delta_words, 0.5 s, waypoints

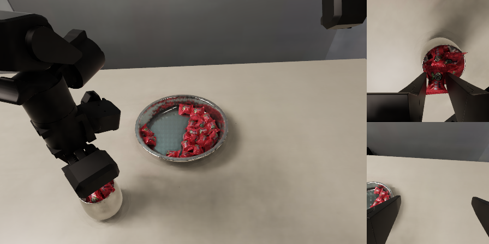R 262 155 381, -8 63 77, 99 1 10, 86. L -182 354 242, 0 100 0, 67 0 -74, 21. Camera 464, -2 70 71, 100 3 0

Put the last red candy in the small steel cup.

R tipaway 0 L down 19 near 1 tipaway 0 close 4
